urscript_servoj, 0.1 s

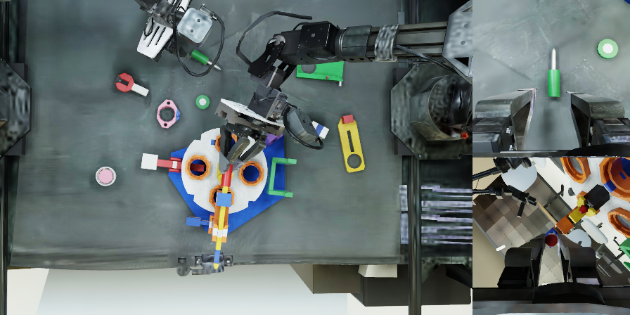R joints -12 16 26 88 71 178, -118 -25 161, -88 40 -25, -8 -66 -75, 16. L joints 28 17 23 -41 39 87, 129 51 47, -24 -44 -86, -87 50 -2, 33. Camera -122 0 852, 3 -6 -100, 0 -100 6
servoj([-0.2113, 0.2818, 0.4606, 1.5443, 1.2347, 3.1093]) # right
rq_move(190) # right
servoj([0.4939, 0.2999, 0.4018, -0.7100, 0.6807, 1.5212]) # left
rq_move(122) # left

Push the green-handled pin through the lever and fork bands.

rq_move(255) # right
servoj([0.4745, 0.3519, 0.3979, -0.7482, 0.6509, 1.5469]) # left
rq_move(118) # left
